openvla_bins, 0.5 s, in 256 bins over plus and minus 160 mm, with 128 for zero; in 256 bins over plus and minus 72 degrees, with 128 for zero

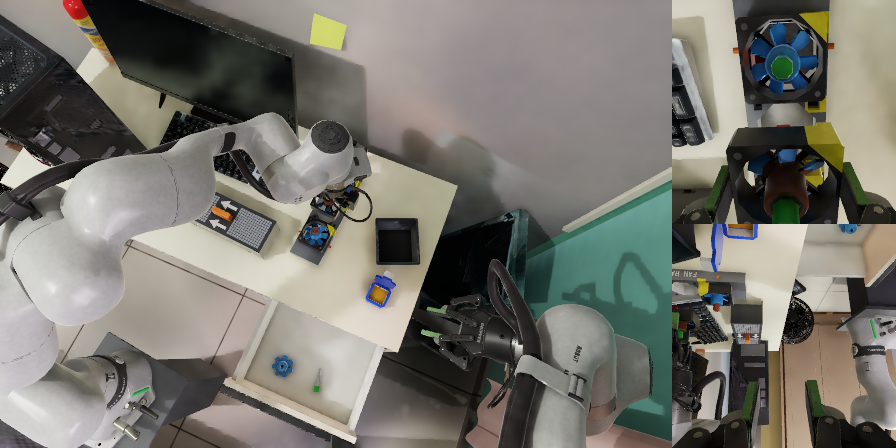R 186 191 843, -76 -6 65, -31 91 -27, 34. L -17 -61 1099, -2 27 96, 89 45 -10, 73. Camera 1147, 1 -29 -96

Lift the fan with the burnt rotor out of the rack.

105 119 144 135 108 134 100 102 181 53 127 147 191 98
